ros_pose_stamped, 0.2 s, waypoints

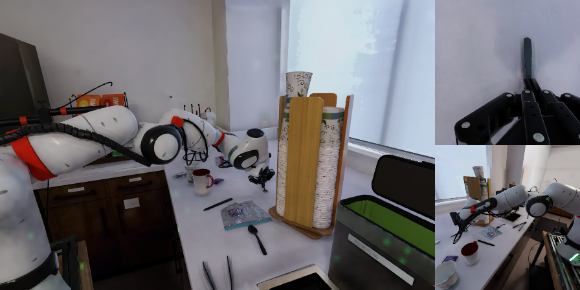R 881 116 18, 41 27 -87, 84 -49 24, 6. Camera 143 -574 512, 54 79 -27, 82 -58 -4
pose: {position: {x: 0.8808, y: 0.1158, z: 0.0184}, orientation: {x: -0.826, y: -0.504, z: -0.252, w: 0.008}}
gripper: {position: 0.0061}

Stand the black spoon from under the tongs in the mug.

pose: {position: {x: 0.8688, y: 0.1214, z: 0.0671}, orientation: {x: -0.821, y: -0.525, z: -0.221, w: -0.013}}
gripper: {position: 0.0002}
